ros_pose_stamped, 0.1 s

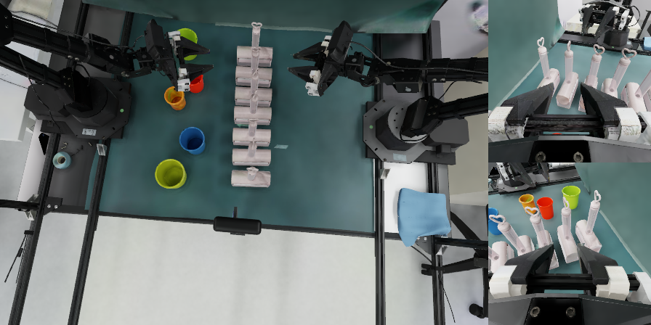R 111 -118 180, 28 87 -41, 95 -31 0, 35. L 106 116 176, 29 -94 -19, -96 -29 1, 40. Camera -315 -9 901, 20 1 -98, 8 -100 1
right_pose: {position: {x: 0.1115, y: -0.1179, z: 0.1798}, orientation: {x: -0.677, y: -0.494, z: -0.441, w: 0.320}}
right_gripper: {position: 0.0352}
left_pose: {position: {x: 0.1063, y: 0.1159, z: 0.1761}, orientation: {x: 0.621, y: -0.457, z: 0.510, w: 0.381}}
left_gripper: {position: 0.0401}

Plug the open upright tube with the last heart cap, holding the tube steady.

finished: true
